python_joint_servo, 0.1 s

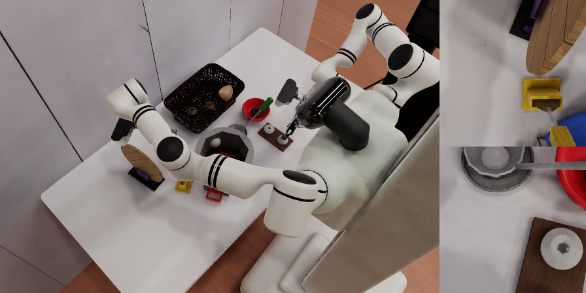R joints 48 75 14 119 -146 63 84, 246 -197 59, 24 6 -97, 26 -97 0, 53. L joints -72 -82 -58 -29 90 -97 320, 388 207 197, -19 -18 -97, 47 -88 7, 32. Camera -96 540 1202, 36 -39 -85, -74 -68 0
right.servo_j([0.831, 1.315, 0.236, 2.085, -2.556, 1.097, 1.461])
right.gripper.move(0.053)
left.servo_j([-1.255, -1.436, -1.012, -0.514, 1.566, -1.685, 5.588])
left.gripper.move(0.032)

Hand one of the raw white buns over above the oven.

right.servo_j([0.867, 1.323, 0.251, 2.032, -2.495, 1.072, 1.427])
right.gripper.move(0.054)
left.gripper.move(0.033)
